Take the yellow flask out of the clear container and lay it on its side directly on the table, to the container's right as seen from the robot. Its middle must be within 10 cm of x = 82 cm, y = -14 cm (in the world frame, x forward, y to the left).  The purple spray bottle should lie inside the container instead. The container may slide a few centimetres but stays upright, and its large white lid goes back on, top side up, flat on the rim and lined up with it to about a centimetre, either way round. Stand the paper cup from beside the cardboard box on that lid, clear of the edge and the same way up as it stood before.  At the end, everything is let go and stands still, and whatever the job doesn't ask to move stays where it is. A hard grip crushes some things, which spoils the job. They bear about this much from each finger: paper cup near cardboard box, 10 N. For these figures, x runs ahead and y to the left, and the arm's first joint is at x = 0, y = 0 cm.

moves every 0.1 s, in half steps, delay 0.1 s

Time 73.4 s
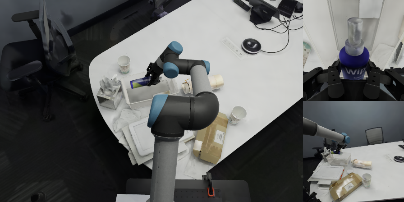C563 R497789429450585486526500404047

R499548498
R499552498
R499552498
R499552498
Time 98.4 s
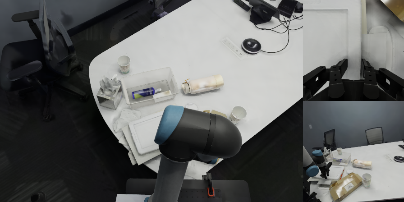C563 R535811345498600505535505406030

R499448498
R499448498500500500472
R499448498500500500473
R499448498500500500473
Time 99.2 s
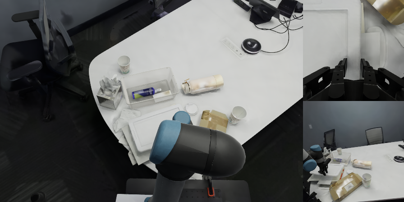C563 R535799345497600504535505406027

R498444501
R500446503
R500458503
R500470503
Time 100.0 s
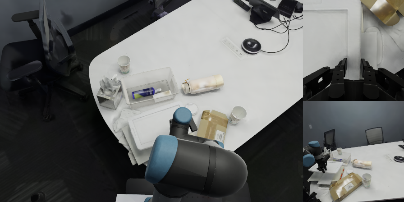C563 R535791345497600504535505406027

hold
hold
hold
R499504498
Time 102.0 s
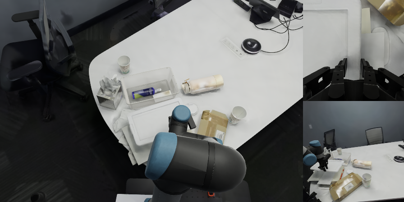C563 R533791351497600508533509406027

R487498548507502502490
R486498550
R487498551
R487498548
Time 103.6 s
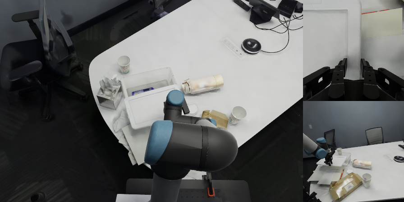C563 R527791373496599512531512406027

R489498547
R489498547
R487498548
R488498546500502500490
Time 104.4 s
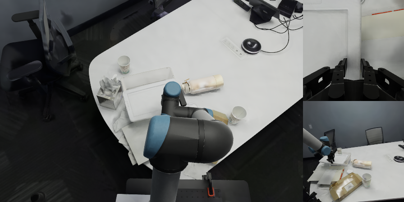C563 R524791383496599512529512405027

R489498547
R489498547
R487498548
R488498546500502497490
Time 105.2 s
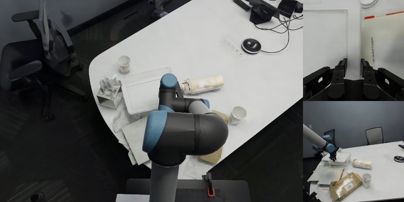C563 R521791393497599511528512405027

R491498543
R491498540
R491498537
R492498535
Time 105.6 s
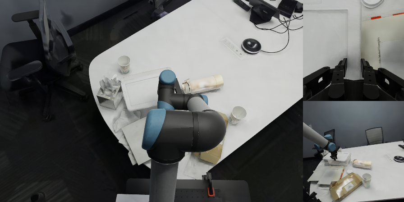C563 R520791398497599511527512405027

R492500532
R492500529
R493500523
R495498522
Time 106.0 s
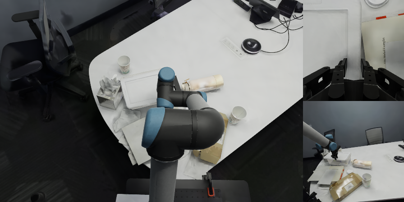C563 R519791402497599511527512405027

R495498519500502500490
R495498519
R496498518
R496498518
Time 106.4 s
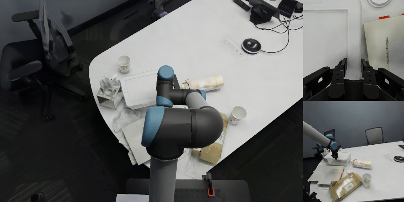C563 R518791404497599511527512404027

R497498515
R498498514
R497498512
R499498511
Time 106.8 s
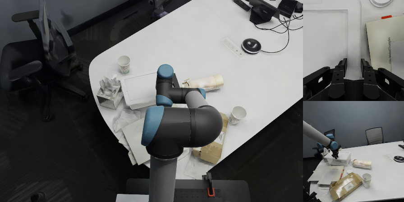C563 R518791406497599511526512404027

R499498511
R499498511
R499498511
R499498511
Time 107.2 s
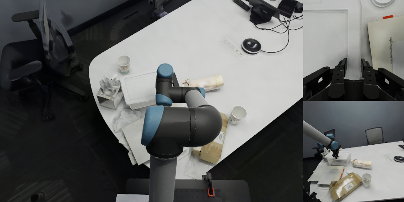C563 R517791407497599511526512404027

R499498511
R499498511
R499498511
R499498511
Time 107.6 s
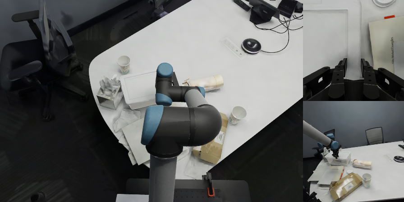C563 R517791408497599511526512404027

R500500510
R499500508
R499500506
R501498504
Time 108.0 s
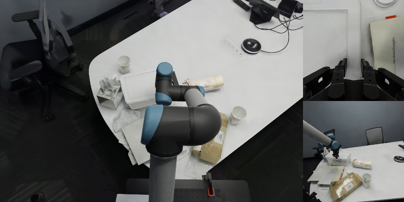C563 R517791409497599511526512404027

R501498504
R502498503
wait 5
R500506500
R500514500
R500518500
R500522500
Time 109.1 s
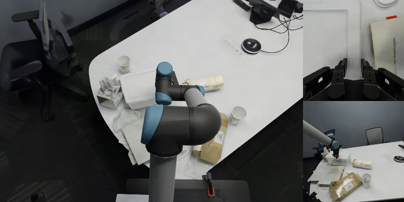C563 R517792409497599511526512404027

R500522500
R500524500
R499524498
R500524497
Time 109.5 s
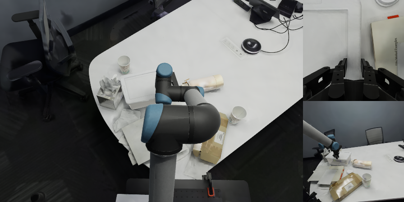C563 R517794409497599511526512404027

R500518497
R500514497
R500508497500500500514
R500506497500500500513
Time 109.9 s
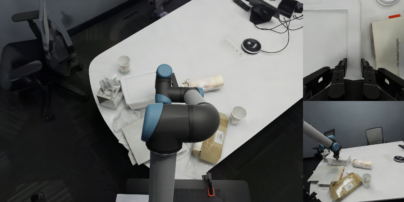C563 R517796409497599512526512404027

R500504497500500500513
R500504497500500500513
R500502497500500500513
hold
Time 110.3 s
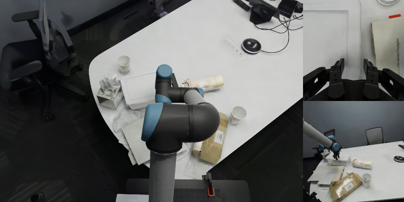C563 R517797409497599512526512404040

hold
hold
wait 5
R500488500500500500522
R500476500500500500522
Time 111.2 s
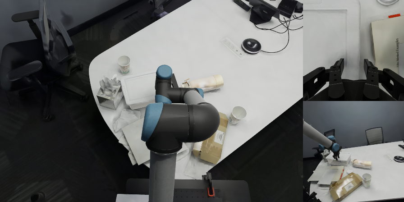C563 R517797409497599512526512404041

R500464500500500500522
R500454503500500500522
R500454503500500500515
R500452503500500500524
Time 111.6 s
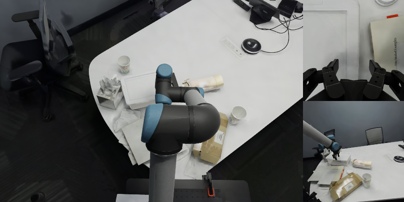C563 R517794408497599511526511404062

R501448504503500500522
R501446504503500500522
R501444504503500500522
R501450504503500500516
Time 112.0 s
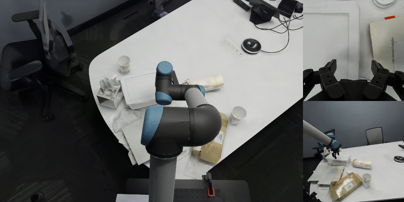C563 R517788408497599511527512404083

R498462504
R498472504
R498480504
R498486504
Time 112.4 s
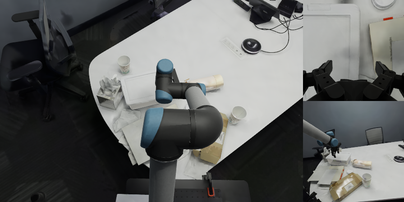C563 R517785408497599511527512404085

R498488504
R498490504
R500494503
hold
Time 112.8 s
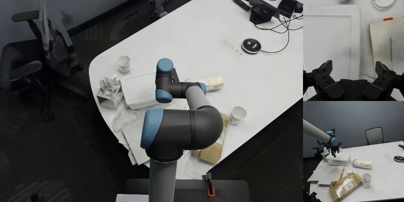C563 R517784409497599512527512404085

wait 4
R504502499
R516502500500498500500
R537502501501494502500
R560504501502490503500
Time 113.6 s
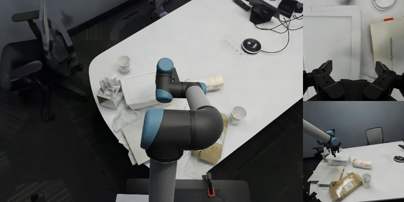C563 R518783409496599512527513405085

R587504500504486505500
R610504497507480505500
R635504493509476505500
R654502488512472506500
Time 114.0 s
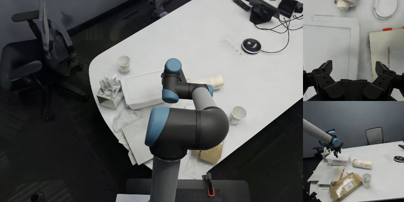C563 R527783410494599514532515406085

R673502480515470506500
R688500473518466504500
R699498465522464503500
R707496456526462500500
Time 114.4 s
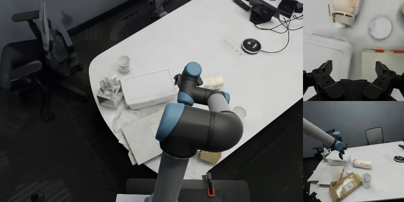C563 R547783408490598519543521412085

R711496445527460499500
R713494434529460495500
R712492424531460491500
R708490415533460487500
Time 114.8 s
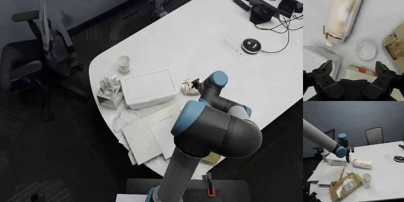C563 R575783401486595529558531425085

R702488407533460484500
R693486399534460481500
R682484394533462477500
R669482392531464475500
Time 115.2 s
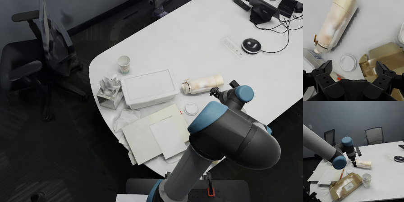C563 R600781391486591539572537441085

R656482391530468474500
R640482394529470472500
R626484398526474472500
R609484406523476471500
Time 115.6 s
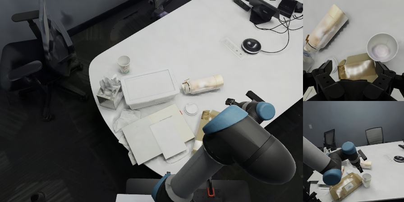C563 R618779378490586549583535456085

R593486414520480474500
R576488425515482478500
R558490438511486481500
R541494455507490487500
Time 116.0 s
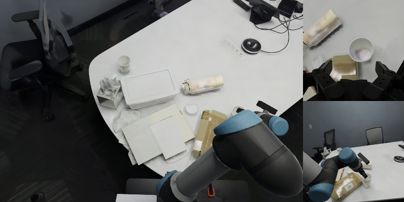C563 R629777368495583556589529465085

R525498470505494491500
R512500483503496495500
R505500491
R501502494
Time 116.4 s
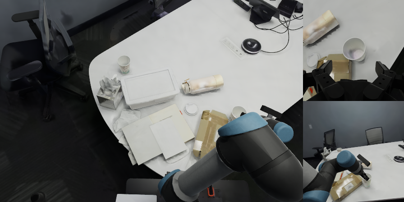C563 R632776365496582557591526468085

R499502496
hold
hold
hold
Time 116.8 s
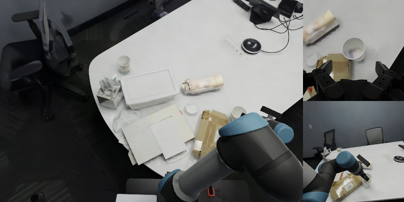C563 R632776365497582557591526469085

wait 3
R501500502
R501504504500494500500
R502510509500486500500
R503518513502476499500
R504526518502468499500
R506534521506458498500
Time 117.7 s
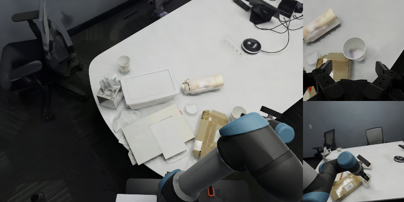C563 R632777365494582557593526473085

R507538525508450497500
R508542527510444497500
R510544528515440496500
R511546530519436495500
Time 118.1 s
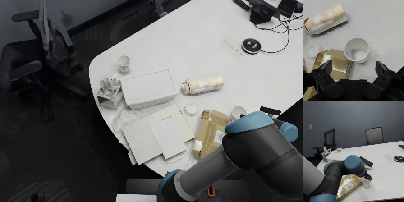C563 R633781368484580557597525493085

R512546531522434495500
R512546531526434495500
R512544531531436494500
R512542531535440495500
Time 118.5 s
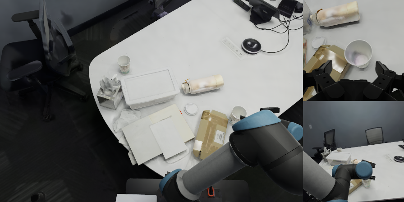C563 R634786372470576558595522521085

R514540530536444494500
R515536529538448496500
R515534526536454494500
R516530523536458494500
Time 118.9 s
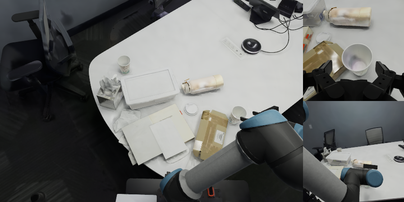C563 R636790375457568559587515546085

R513526520533464494500
R514522517529470495500
R511518514523478497500
R510516510517484499500
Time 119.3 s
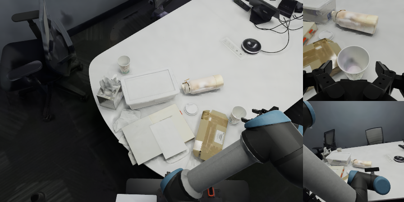C563 R637793378449560561578504562085

R507512505512490498500
R504510502507494499500
R501508502
R501506502
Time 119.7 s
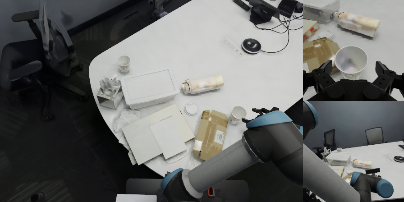C563 R638794379447558562576500565085

R501506502
R500504500
hold
hold
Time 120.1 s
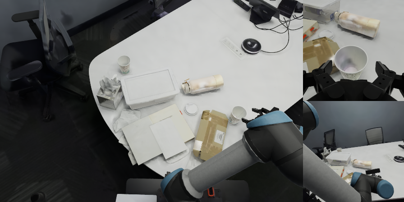C563 R638794379446557562575500566085

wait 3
R498510501505496506500
R497522502511492514500
R495532504518488519500
R497530502516490518500
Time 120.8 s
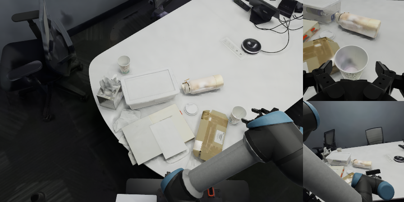C563 R638796379444555562574501567085

R495532504518488519500
R495536504521488519500
R495540504522486521500
R495532504519488518500
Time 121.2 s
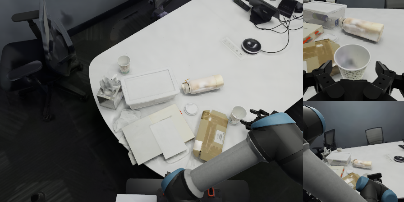C563 R637800380436544563570501571085

R494534505518488516500
R492534506516490518500
R491538507518488519500
R491542507518488519500
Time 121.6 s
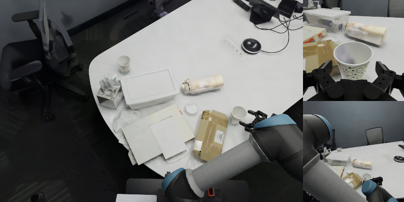C563 R637804380430535562567501574085

R492532506514490514500
R487532510510494510500
R483530514507496505500
R476532519
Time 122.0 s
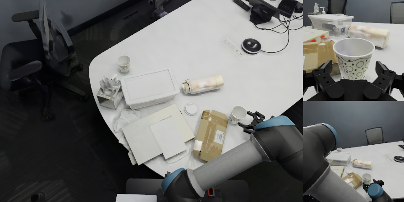C563 R636808381426527562564501577085

R473534521
R472536522
R470536524501498502500
R470538524
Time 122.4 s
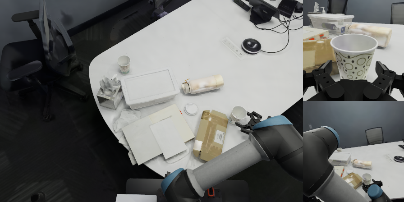C563 R633812383425525562564500577085

R473532521
R480524516
R486514511
R491508507501500502492
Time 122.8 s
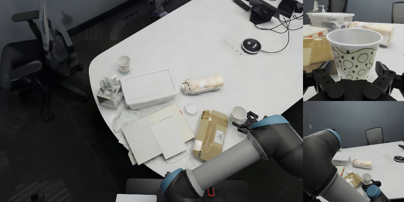C563 R630816385425525561563500577085

R494504505500500500492
R495502504500500500492
R495502504
R496502501
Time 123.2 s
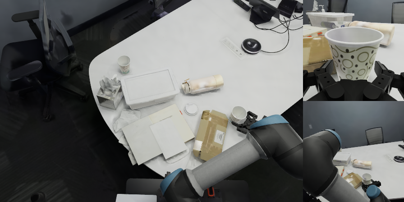C563 R630817385425524562563500577079

R496500501
hold
hold
hold
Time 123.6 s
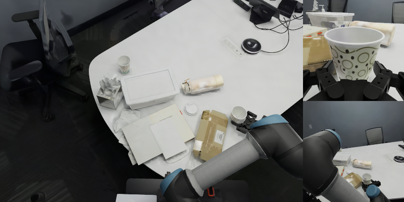C563 R630817386425525561563500577077

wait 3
R503490500
R503480500
R503470500
R503462500
R503456500
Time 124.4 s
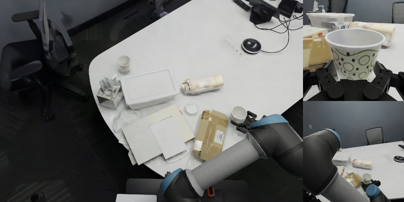C563 R629816385425524561563501577077

R503454500
R503452500
R503448500
R503446500
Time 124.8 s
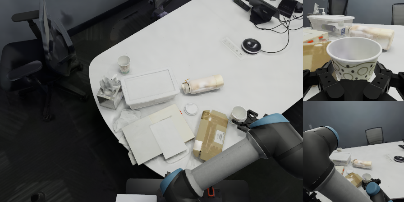C563 R629810385425524561563501577077

R503446500
R503446500
R503448500
R503446500
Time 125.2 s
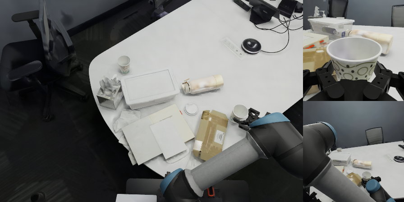C563 R629805385425524561563501577077

R503446500
R503446500
R503444500
R503444500
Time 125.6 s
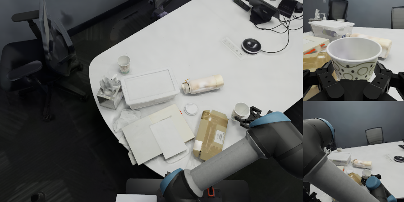C563 R629799385425524561563501577077

R503446500
R503446500
R503446500
R503446500
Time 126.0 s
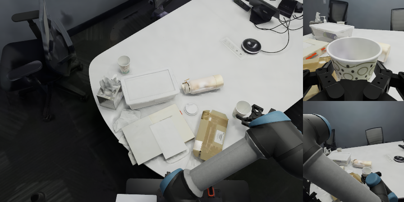C563 R629793385425524561563501577077

R503446500
R503446500
R503446500
R503458500
